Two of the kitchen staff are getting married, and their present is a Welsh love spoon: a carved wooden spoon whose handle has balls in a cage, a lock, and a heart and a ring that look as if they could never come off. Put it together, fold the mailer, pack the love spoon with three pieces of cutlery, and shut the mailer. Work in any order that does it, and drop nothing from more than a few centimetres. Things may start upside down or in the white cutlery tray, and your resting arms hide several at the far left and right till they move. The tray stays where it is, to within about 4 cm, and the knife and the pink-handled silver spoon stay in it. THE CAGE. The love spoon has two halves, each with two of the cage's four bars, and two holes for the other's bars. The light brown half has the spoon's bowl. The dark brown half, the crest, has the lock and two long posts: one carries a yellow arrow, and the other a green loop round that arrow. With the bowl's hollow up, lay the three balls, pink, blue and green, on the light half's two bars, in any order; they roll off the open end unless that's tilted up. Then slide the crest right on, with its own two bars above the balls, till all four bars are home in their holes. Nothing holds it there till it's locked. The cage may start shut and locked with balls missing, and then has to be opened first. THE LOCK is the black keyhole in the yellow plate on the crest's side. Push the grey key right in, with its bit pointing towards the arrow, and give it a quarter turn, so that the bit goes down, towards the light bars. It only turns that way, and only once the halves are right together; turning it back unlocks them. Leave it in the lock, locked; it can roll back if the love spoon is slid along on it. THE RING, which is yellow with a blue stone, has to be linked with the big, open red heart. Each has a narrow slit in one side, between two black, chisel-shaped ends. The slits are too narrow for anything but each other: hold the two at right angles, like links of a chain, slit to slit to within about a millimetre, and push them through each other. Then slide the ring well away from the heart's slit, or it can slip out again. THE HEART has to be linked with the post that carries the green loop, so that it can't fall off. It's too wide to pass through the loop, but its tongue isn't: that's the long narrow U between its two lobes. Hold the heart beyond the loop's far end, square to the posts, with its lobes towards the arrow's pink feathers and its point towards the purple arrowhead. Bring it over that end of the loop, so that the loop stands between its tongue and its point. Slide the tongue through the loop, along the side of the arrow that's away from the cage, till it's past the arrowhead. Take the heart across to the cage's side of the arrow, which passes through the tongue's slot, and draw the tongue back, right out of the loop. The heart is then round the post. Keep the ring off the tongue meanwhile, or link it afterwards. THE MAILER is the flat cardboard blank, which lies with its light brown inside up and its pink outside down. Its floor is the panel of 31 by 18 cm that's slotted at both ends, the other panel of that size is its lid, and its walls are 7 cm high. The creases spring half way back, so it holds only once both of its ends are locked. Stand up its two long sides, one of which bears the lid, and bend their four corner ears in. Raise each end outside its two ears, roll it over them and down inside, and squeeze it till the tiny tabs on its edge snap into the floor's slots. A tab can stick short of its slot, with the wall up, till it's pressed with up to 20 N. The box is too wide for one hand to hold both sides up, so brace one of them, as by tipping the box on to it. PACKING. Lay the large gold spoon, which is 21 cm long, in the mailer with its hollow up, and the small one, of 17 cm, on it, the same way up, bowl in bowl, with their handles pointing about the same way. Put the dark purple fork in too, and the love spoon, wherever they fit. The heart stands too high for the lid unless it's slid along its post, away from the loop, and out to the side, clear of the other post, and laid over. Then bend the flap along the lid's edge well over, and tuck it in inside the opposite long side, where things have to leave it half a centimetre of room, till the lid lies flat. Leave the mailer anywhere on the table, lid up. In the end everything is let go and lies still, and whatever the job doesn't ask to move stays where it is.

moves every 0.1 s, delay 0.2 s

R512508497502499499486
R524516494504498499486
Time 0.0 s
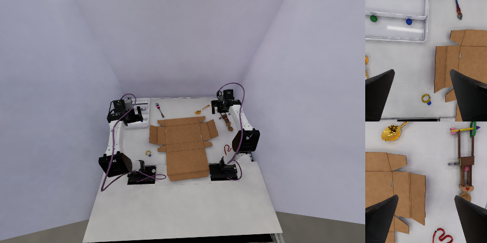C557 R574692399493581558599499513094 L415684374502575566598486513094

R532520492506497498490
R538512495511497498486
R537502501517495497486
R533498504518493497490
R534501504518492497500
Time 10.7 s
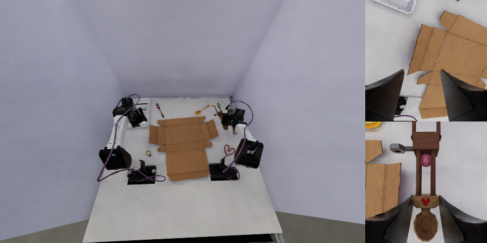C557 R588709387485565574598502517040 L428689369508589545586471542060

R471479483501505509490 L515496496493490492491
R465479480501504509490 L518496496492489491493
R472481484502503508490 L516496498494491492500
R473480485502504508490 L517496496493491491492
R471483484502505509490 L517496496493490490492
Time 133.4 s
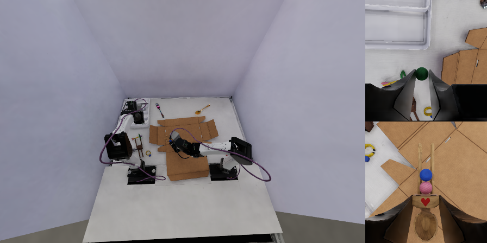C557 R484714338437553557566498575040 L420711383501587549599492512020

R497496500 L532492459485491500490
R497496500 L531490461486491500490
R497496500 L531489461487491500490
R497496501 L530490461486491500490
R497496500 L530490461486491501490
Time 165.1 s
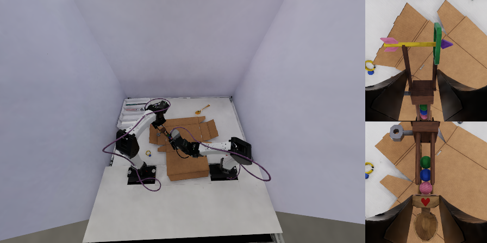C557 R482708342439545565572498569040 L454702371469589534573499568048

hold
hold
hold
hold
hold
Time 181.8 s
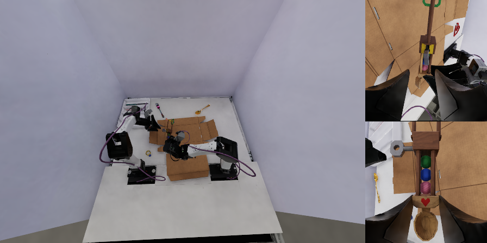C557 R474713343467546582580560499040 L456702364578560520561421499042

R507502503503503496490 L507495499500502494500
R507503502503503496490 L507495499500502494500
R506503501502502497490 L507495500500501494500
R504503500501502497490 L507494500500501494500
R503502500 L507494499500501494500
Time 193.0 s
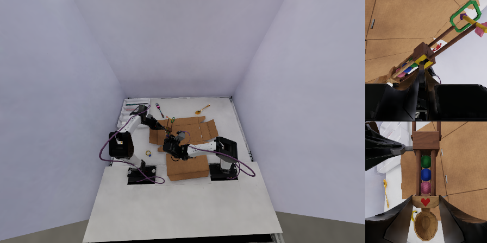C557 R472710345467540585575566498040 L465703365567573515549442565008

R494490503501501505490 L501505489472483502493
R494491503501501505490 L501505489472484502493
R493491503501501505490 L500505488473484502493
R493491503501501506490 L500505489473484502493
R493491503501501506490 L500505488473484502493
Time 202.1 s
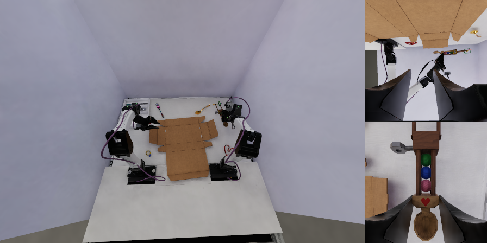C557 R595714398494570571599496513040 L456694364562579500503497600037

R525519524504493496490
R522517520504495497490
R512518516504495498490
R504517514505495499490
R501516513505495500490
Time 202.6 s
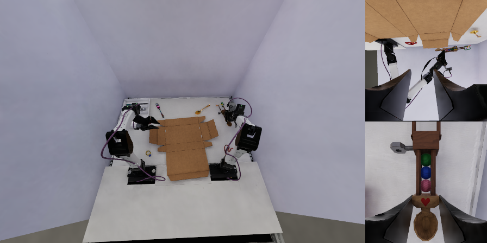C557 R605721403496571570598490516040 L456694364562579500503497600037

R500519510503496501490
R498521506502497502490
R498522503502497502490
R497523502502497503490
R497521500501497503490
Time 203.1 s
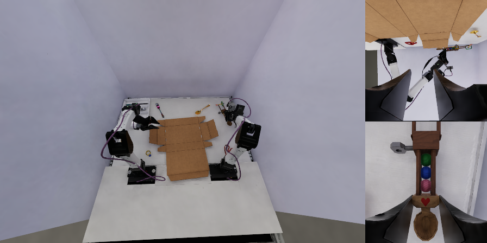C557 R606723406496569572598487517040 L456694364562579500503497600037

R496522500500497503490
R496522500500497503490
R496524500500497503490
R496523499500498503490
R495520498500498503490
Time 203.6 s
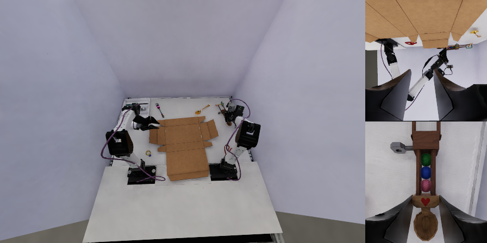C557 R606726407496569573598487517040 L456694364562579500503497600037

R495516498500498503490
R496514499501498503490
R496514499501498503490
R496514498500498503490
R495515498500498503490
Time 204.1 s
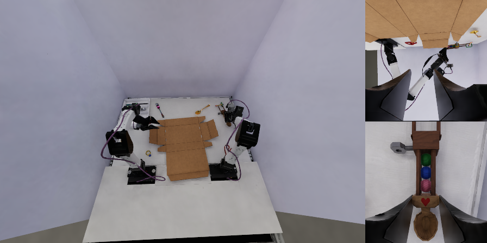C557 R606727407496569573598487517040 L456694364562579500503497600037

R495515498500498503490
R495515498500498503490
R495515497500498503490
R495515497500498503490
R495515497499498503490
R495514498500498503490
R495514498500498503490
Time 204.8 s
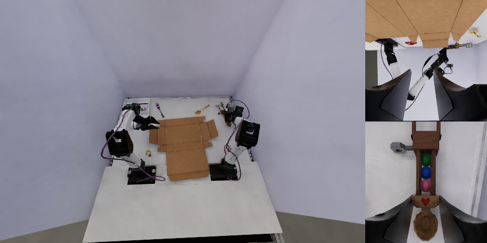C557 R606728407496568573598487517040 L456694364562579500503497600037

R495514498500498503490
R495514498500498503490
R495514498500498503490
R496513498499498503490
R497509499499498503490
R499503500
hold
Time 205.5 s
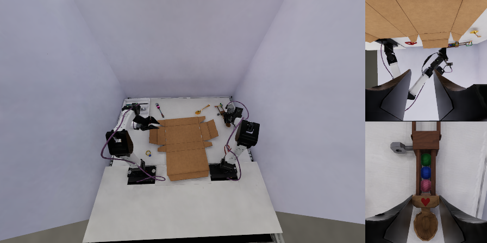C557 R605731406494569572598488519040 L456694364562579500503497600037

hold
hold
hold
hold
hold
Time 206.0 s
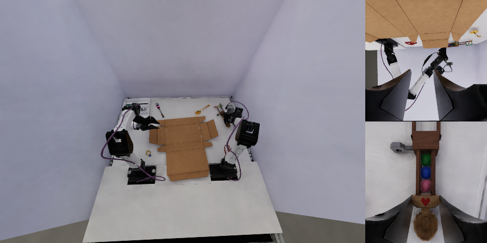C557 R605731406493569572598490520040 L456694364562579500503497600037

hold
R500500501500500499520
R500500501500500499520
R501500501500500499519
hold
hold
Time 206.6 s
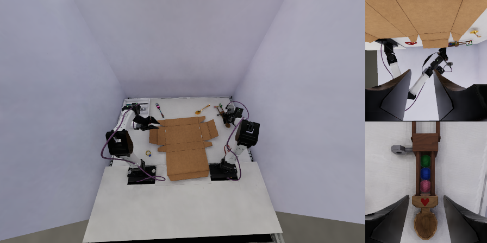C557 R605731406493568573598490520058 L456694364562579500503497600037

hold
hold
hold
hold
hold
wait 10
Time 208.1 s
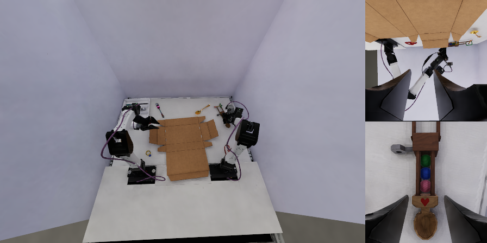C557 R605731406493569572597489520059 L456694364562579500503497600037

R501486494 L503504498505501504493
R501472488 L505507497510501507493
R500464485 L507508497513501509494
R490453489502496502500 L509504500519501510491
R479450494503492504500 L510502503523500511492
R475462496501491505500 L508503506521499510494
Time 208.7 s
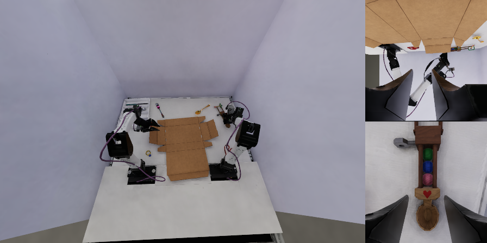C557 R605728403492571570597491520059 L456699360557582501505496600029

R463474497499488508494 L507503508521499510492
R452483499497484510494 L507503511522498510492
R447485501498483511495 L507503510521498510494
R445484503498481512495 L508502509522499510493
R444488503497481513495 L508500512523498510493
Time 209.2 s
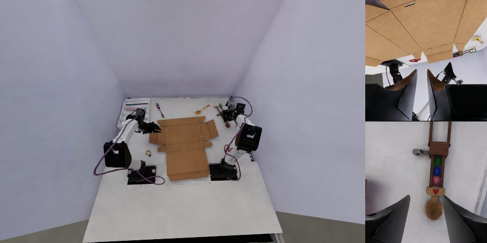C557 R598717403483571569596495529054 L459703357547587514509480598016

R448491502497482513500 L507500512522498509495
R445496501496482513495 L507500512523498509500
R444499499495481514495 L507499514524498509500
R447498499495482513500 L507498514523498509500
R446496501495481513495 L508497514524497509492
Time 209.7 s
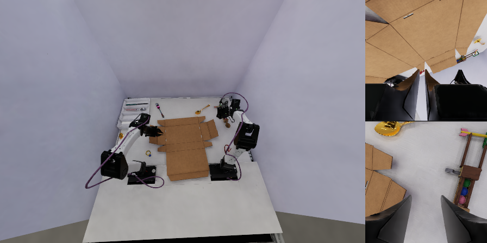C557 R581713406463569562589506546047 L462708354536589528515465593008

R445496500495481514500 L508496515525497509492
R448497499496482513500 L508496515524497508500
R446499497495482514500 L508494516525497507500
R445499497495481514500 L508493517525496507500
R448498498496482514500 L508492516524496506500
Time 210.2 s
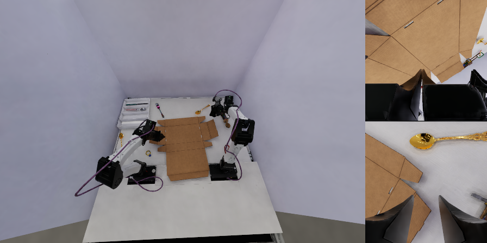C557 R564713409445567550577517562041 L465713351525587542524452585000

R446498498496481514500 L509491516525496506500
R446499496495481514500 L510490516526496506500
R449498496495482514500 L509490515525496505500
R447500495495481514500 L510489515526495505500
R447501494494481515500 L510488516526495505500
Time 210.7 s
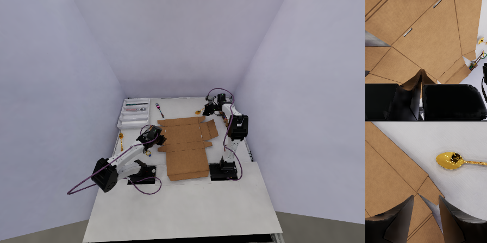C557 R548714412430562535562528574041 L467718349515581556534442574000

R450500494494482514500 L510487515525495504500
R449501493494481514500 L509484516522495502500
R448502492493481514500 L506483517520494500500
R451501492494482514500 L506483516517494498500
R450503491493481515500 L506485513515495498500
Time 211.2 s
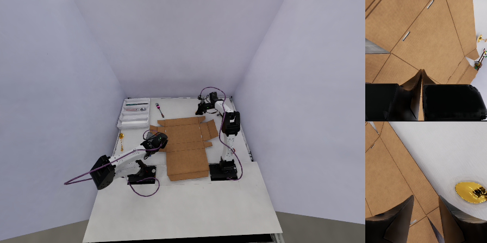C557 R531716414418555519543537582041 L470720348508571570542434562000

R450504489492481515500 L507486512514496498500
R453503490492482515500 L508487511513497498500
R461509486492484513500 L508488510513497498500
R470512482492486511500 L508487509512497498500
R478512482492488509500 L508486509512497498500
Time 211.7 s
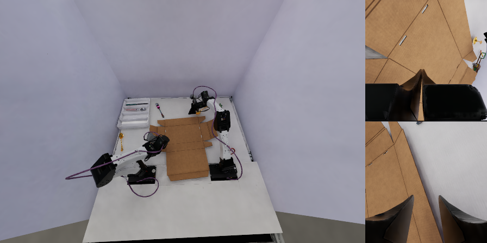C557 R514720417411545501522542588041 L470721349504565576545431557000

R483508484493490508500 L507485509511497497500
R488506484494492507500 L506485510510497496500
R491504483494494506500 L505486509509497495500
R492503483495495506500 L506486509508497495500
R492503486496496506500 L506486508508497495500
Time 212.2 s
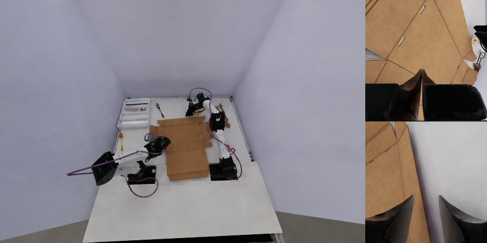C557 R509727416410542490512546588041 L471722349503562579547430553000

R492505486495496506500 L506485508507497495500
R493508486495496506500 L506485508507497495500
R492508487496496506500 L506486508507498495500
R492507487495496506500 L506486508507498496500
R492505487495496505500 L506486508507498496500
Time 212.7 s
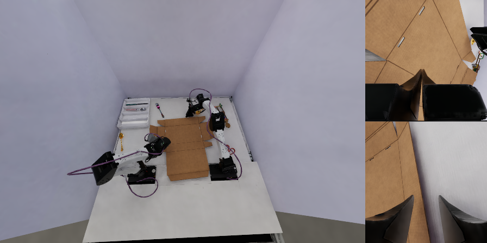C557 R509729415410541489510546588041 L471722349502561579546429553000

R492502487495497505500 L506486508507498496500
R492499488495497505500 L506486508507498496500
R492495489496497506500 L506486508507498495500
R492495489496497506500 L506486508507498495500
R492495489496497506500 L506486508507498496500
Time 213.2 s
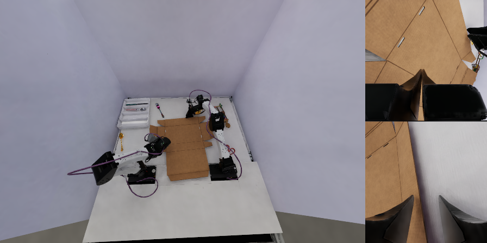C557 R509732415410541488510547588041 L471722349502561579546429553000

R492495489496497505500 L506486508507498496500
R492495489496497505500 L506486507507498496500
R493496489496498505500 L506486507507498496500
R494496490496498504500 L506486507507498496500
R495497491496498504500 L506486508506498496500
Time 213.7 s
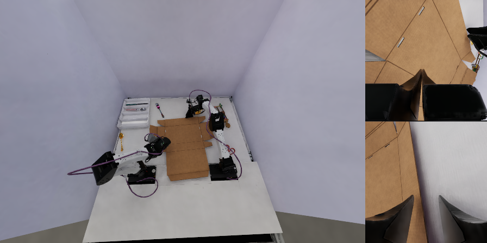C557 R509731414409540487508547588041 L471722350502561580546429553000

R495494493497498504500 L506486508506498496500
R495493493497498504500 L505487507506498496500
R495493493497498504500 L505488507505498496500
R495494493497499504500 L505488506505498496500
R495495493497499504500 L505488506505499496500
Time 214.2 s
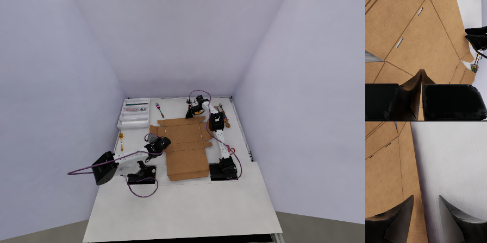C557 R508732414409540487508547588041 L471721350502560580546428552000

R495496493496499504500 L506488506505499496500
R495494493497499504500 L506489506505499496500
R495493493497499504500 L505489505505498496500
R495493493497499504500 L505489505505498496500
R495493493497499504500 L504490505504499497500
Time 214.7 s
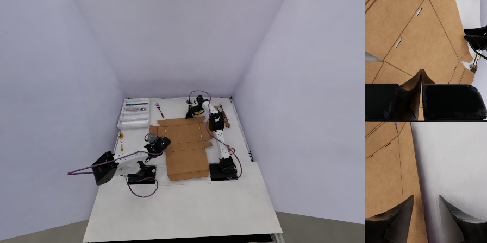C557 R508732414409540486508547588041 L471721350502559581545428552000

R495492494497499504500 L504490505504499497500
R495492494497499504500 L504490505504499497500
R495492494497499504500 L504490505504499496500
R496494486497496504500 L504490505504498496500
R497496479497493504500 L504490505504499497500
R498496471497491503500 L504490505504499497500
R499496468497491502500 L504490505504499497500
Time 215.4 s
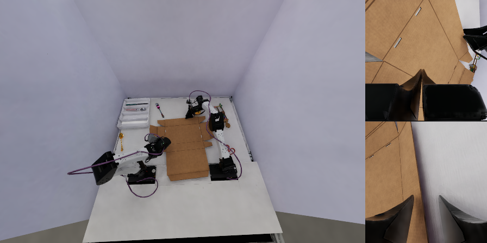C557 R508732413409539486507547588041 L471721350502559581545427552000

R499496474498493502500 L504490505504499497500
R500489476500493502491 L504490505504499497500
R500477479504493503491 L504490505504499497500
R501470479509491503463 L504490505504498497500
R500464479513490503468 L504490505504499496500
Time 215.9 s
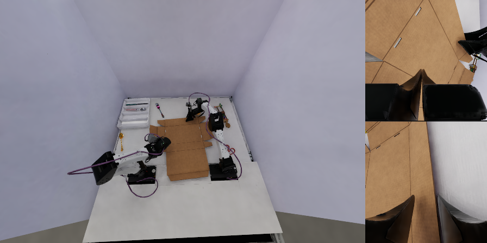C557 R509735406410538478499548588035 L471721350502559581545427552000

R499466485513492502479 L504490505504499497500
R501487495516493498500 L504491505504499497500
R502496498510496498500 L504491504503499497500
R503496500507498498500 L504491504503499497500
R503495499506498498500 L503492504503499497500
